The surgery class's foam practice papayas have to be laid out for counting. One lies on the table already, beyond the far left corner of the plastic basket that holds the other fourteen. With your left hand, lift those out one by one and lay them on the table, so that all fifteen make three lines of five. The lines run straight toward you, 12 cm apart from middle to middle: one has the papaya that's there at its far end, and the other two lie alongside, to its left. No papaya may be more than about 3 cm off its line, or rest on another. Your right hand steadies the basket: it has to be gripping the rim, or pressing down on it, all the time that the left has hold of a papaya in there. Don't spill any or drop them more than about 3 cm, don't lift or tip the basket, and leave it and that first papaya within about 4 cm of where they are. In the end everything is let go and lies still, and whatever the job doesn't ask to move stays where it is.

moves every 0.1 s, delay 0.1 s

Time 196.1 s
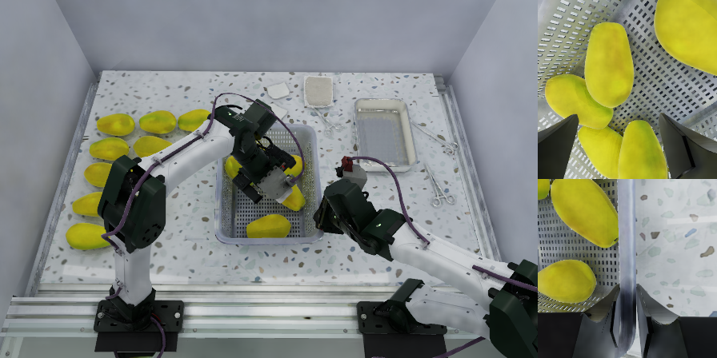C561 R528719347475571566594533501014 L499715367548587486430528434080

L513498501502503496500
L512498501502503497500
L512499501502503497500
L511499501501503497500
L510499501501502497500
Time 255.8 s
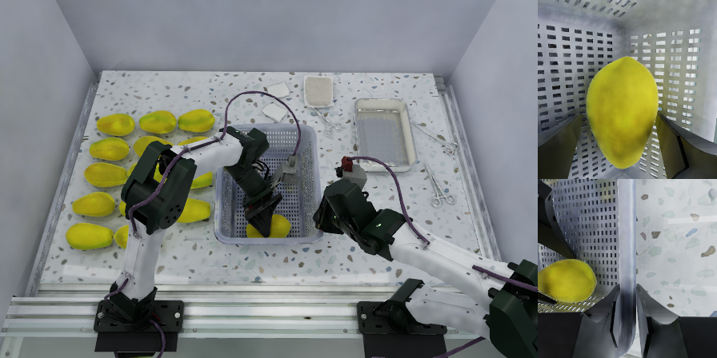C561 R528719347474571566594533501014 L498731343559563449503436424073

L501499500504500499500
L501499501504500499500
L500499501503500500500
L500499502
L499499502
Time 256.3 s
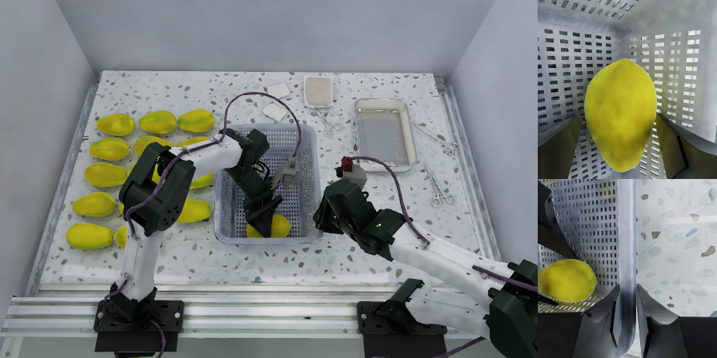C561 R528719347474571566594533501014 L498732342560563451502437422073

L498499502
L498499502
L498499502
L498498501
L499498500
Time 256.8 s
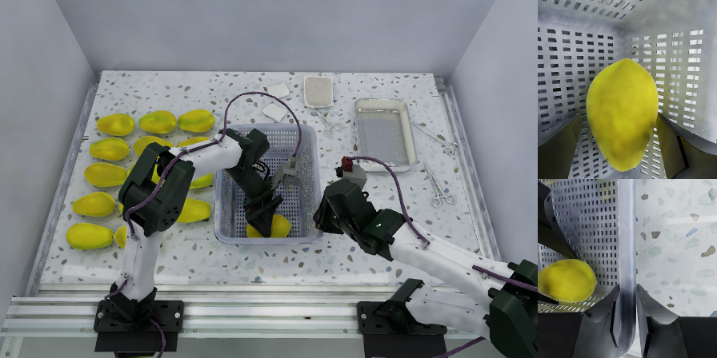C561 R528719347474571566594533501014 L498732343560564452502438421073

hold
hold
hold
hold
hold
L500500499499500500463
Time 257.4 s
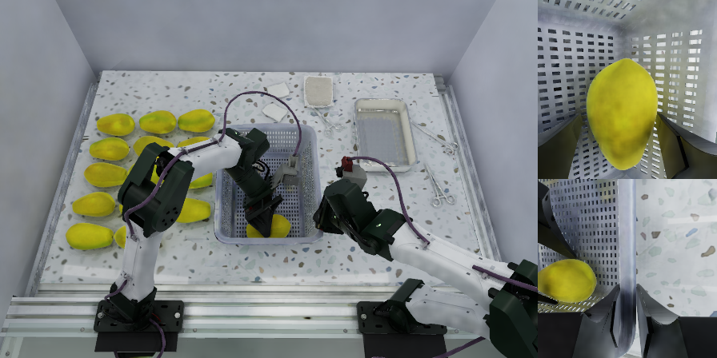C561 R528719347474571566594533501014 L498731343560564452502439421073

L500500499499500500463
L500500500500500500472
L500500500500500500473
L500500500500500500473
L496488506
L493475511
L490457520505500501490
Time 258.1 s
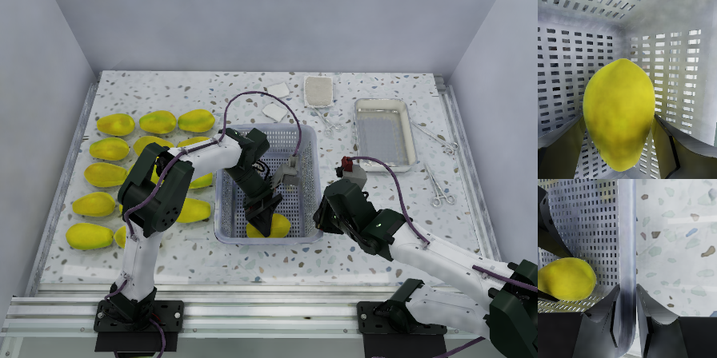C561 R528719347474571566594533501014 L498730343559564451503438422063

L486445528510500501490
L478438527515500502490
L471436522517500504490
L462440510518500505490
L455445501518500506490
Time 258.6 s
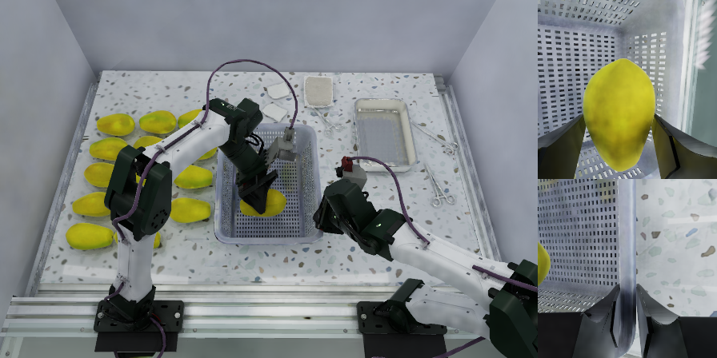C561 R528719347474571566594533501014 L493708352560572464504453412063

L452460491516500507490
L452471485514501507490
L457485483511501507490
L457497481510501507490
L457503482511501506490
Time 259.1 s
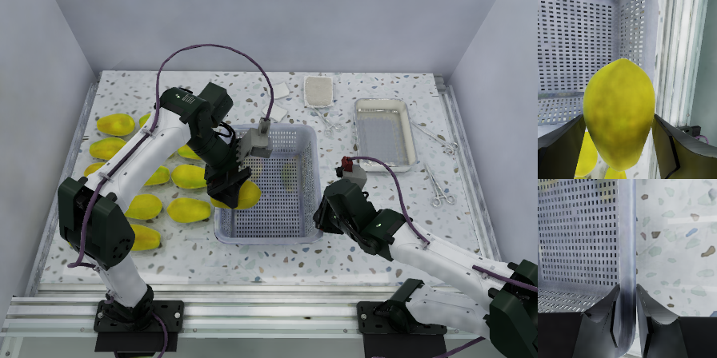C561 R528719347474571566594533501014 L477693346556580478506470405063

L458506483512501506490
L460509486514501505490
L462515488515501505490
L465520491514501505490
L467526495515501505490
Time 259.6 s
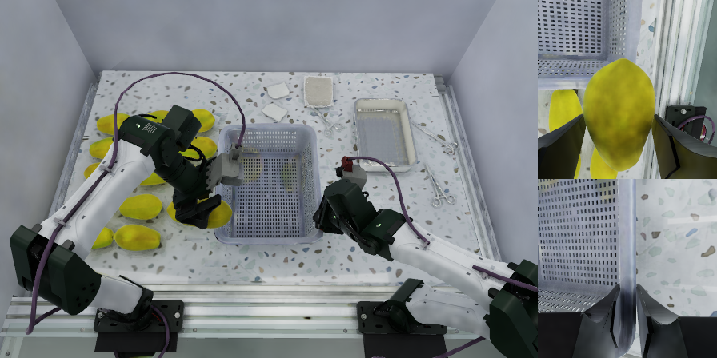C561 R528719347474571566594533501014 L461696334551585488508482402063

L469529499516501504490
L472532501516501504490
L475535505516501504490
L479538509517502504490
L481539512516502505490
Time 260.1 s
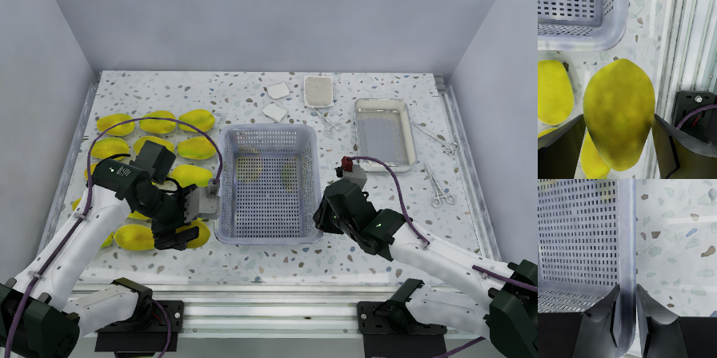C561 R528719347474571566594533501014 L451706328548588499508495400063

L485542517517501505490
L490540522518501505490
L493537524517501504490
L496524524514500503490
L499518525512500502490
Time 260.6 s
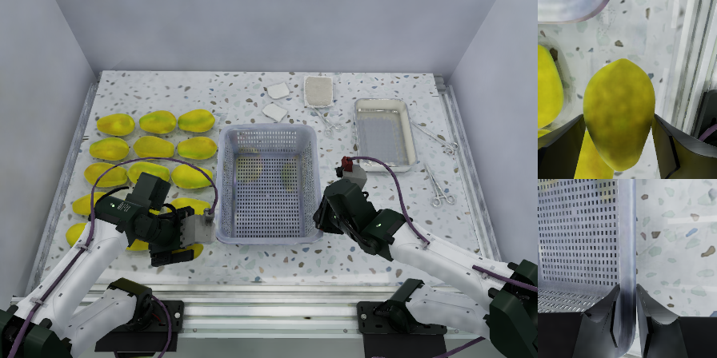C561 R528719347474571566594533501014 L445723327543590511507509401063

L501516524511500501490
L500518521509501502490
L500517518507501502490
L501511518507501501490
L501510517505501501490
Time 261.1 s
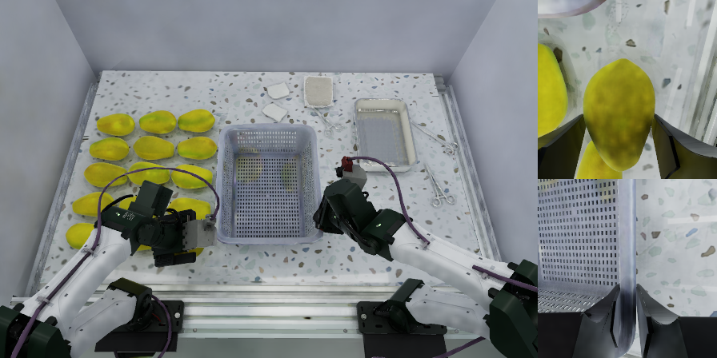C561 R528719347474571566594533501014 L445729330542589517507516402063

L501511514504501501490
L500512513503500501490
L499513512503500501490
L499512512503500501490
L499509512
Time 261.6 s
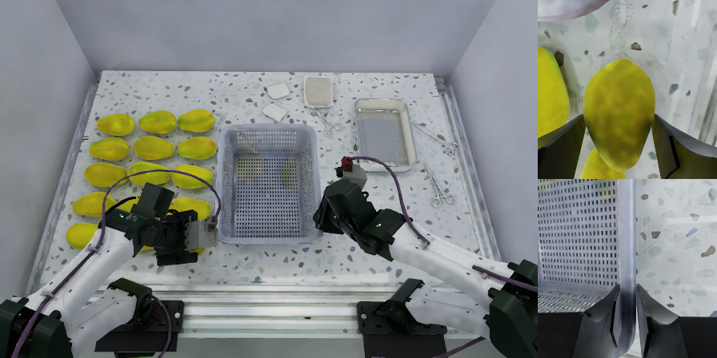C561 R528719347474571566594533501014 L445732332543588518506517402063

L499506512
L499504511
L499504510
L498504509
L498504509
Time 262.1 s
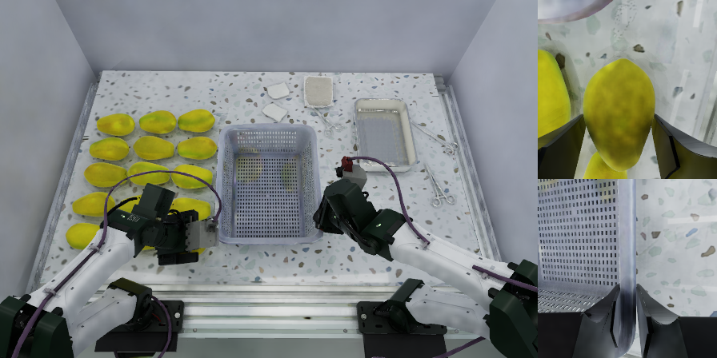C561 R528719347474571566594533501014 L446732332543588519506519402063

L498504508
L499502506
L499500503
hold
hold
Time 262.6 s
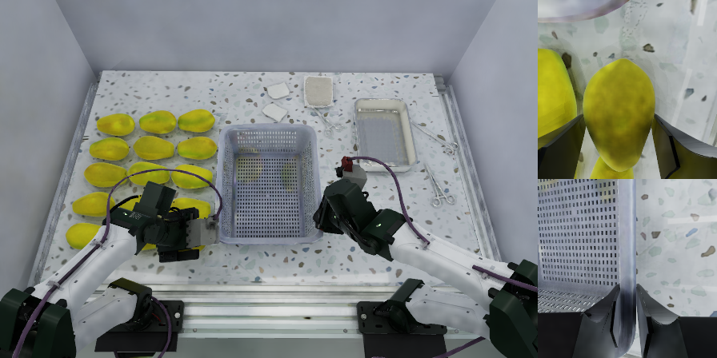C561 R528719347474571566594533501014 L445733335542588521506520402063

hold
hold
R500500500500500500523 L500500499499500500514
R500500500500500500523 L500500499499500500513
R500500500500500500521 L500500499499500500512
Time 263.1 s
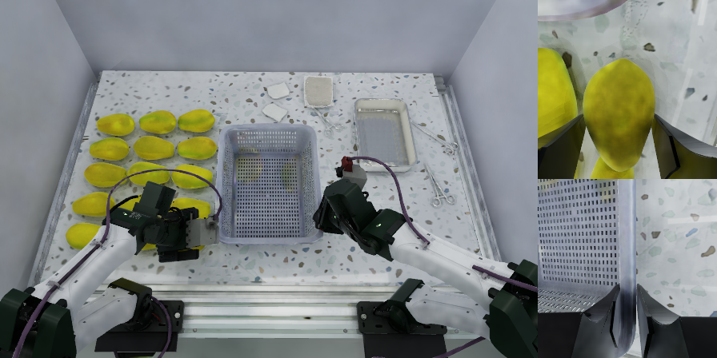C561 R528719347474571566594533501034 L445733335542588521506520402074

hold
hold
hold
hold
hold
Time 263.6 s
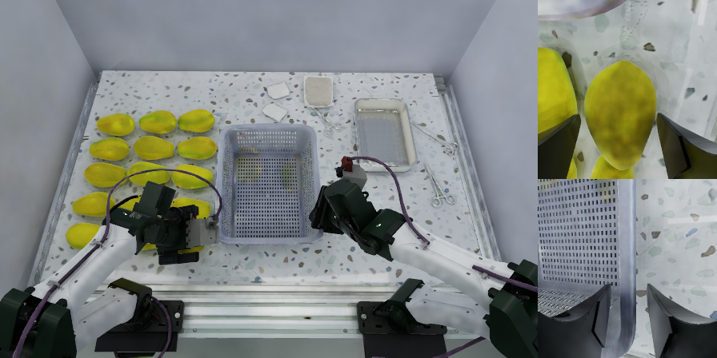C561 R528719347474571566594533501036 L445733335542588521506520402075

hold
R503492500 L501486496
R506483500 L501473493
R510471500 L501453491
R513460501 L503438490
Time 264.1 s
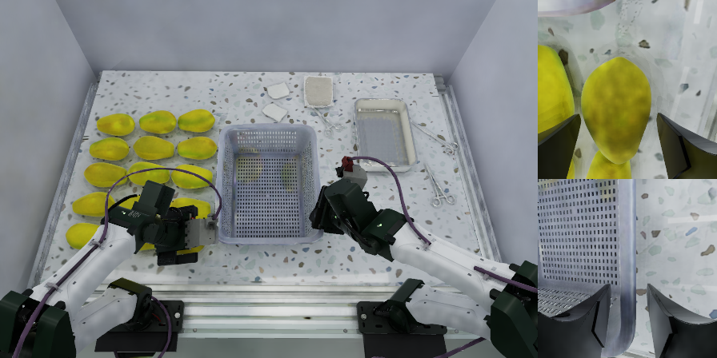C561 R529717347474571566594534501036 L445728334542588521506520402075

R524457497 L502433485
R533461491498498497500 L500435479497499501500
R529478488497497496500 L497459479494499502500
R518492487496496495500 L496481481494498503500
R507504489495495495500 L495498485494498503500
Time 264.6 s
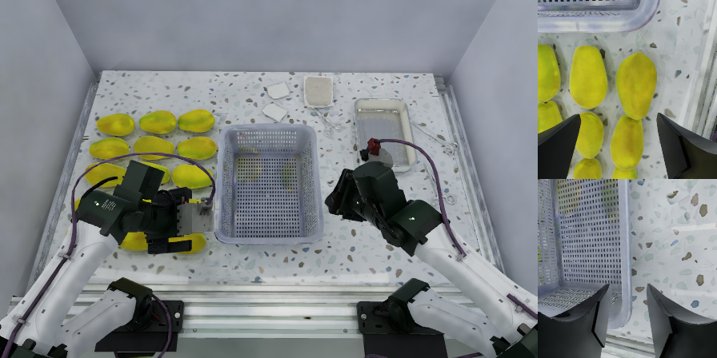C561 R537702348474567570593537499036 L446706332544587523505523403075

R503506491495496496500 L497501489496498502500
R502503495497497497500 L499499494
R502502496498498497500 L500498497
R502500498 L501498498
L501498500
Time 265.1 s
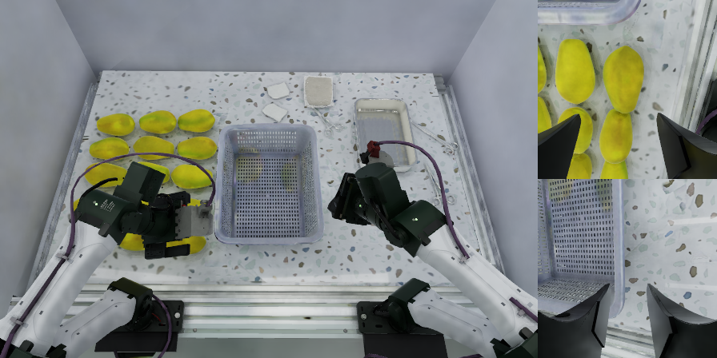C561 R537703345474571566594534501036 L445707329541589520506519402075

L501498501
hold
hold
hold
hold
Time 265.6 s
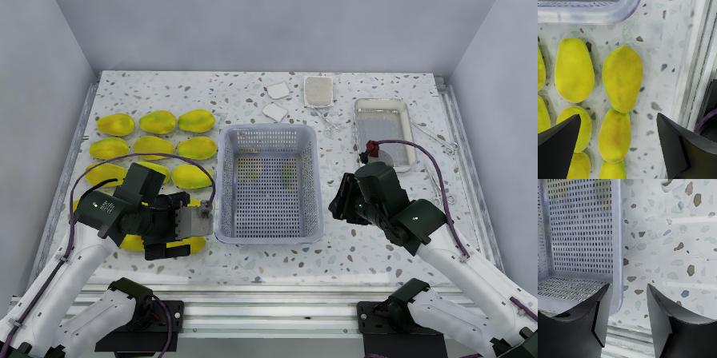C561 R538703345474571565594533501036 L445707329541589520507519402075

hold
hold
hold
hold
hold
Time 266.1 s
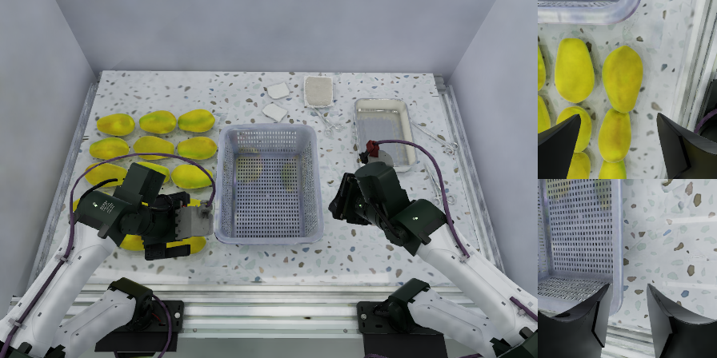C561 R538703345474571565594533501036 L445707329541589521507519402075

hold
hold
hold
hold
hold
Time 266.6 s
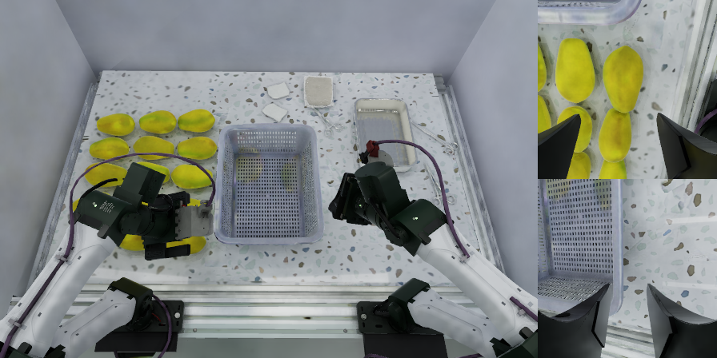C561 R538703345474571565594533501036 L445706329541589521507520402075

done
